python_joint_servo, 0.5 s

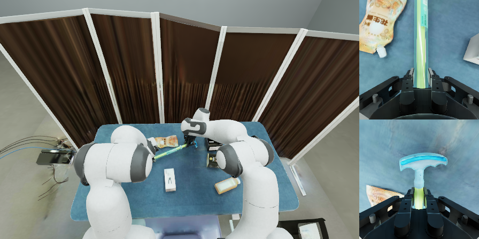R joints 9 40 9 -97 15 133 22, 619 -7 52, -12 27 -96, -88 -47 -2, 16. L joints -1 15 -2 -141 -48 161 59, 496 221 49, 16 -26 -95, -88 -47 -2, 26. Camera -74 60 1081, 67 -1 -74, 3 -100 3
right.servo_j([0.158, 0.694, 0.162, -1.699, 0.263, 2.328, 0.385])
right.gripper.move(0.016)
left.servo_j([-0.015, 0.268, -0.041, -2.466, -0.832, 2.811, 1.028])
left.gripper.move(0.026)

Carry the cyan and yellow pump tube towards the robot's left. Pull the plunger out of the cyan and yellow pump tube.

right.servo_j([0.225, 0.480, 0.215, -1.889, 0.266, 2.302, 0.471])
right.gripper.move(0.000)
left.servo_j([0.036, -0.104, 0.071, -2.744, -0.642, 2.690, 0.918])
left.gripper.move(0.000)
